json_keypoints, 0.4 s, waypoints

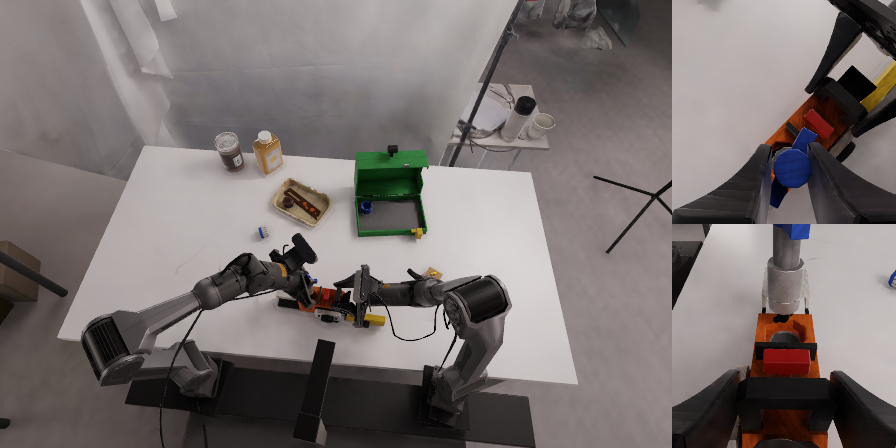R 201 -20 100, 9 89 -44, 100 -10 0, 52. L 206 57 185, 32 -42 -85, -78 -62 1, 19. Camera -150 -30 1059, 51 2 -86, 6 -100 1
{"right": {"points": [190.2, -126.8, 152.3, 164.7, -16.1, 99.6, 236.4, -23.1, 99.5]}, "left": {"points": [167.6, 106.9, 287.0, 191.1, 44.8, 185.2, 221.5, 68.9, 184.9]}}

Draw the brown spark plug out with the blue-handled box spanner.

{"right": {"points": [188.9, -126.8, 152.1, 184.2, -18.9, 97.6, 214.9, -22.0, 97.5]}, "left": {"points": [167.5, 106.5, 287.3, 199.4, 49.7, 186.0, 215.1, 62.1, 186.0]}}
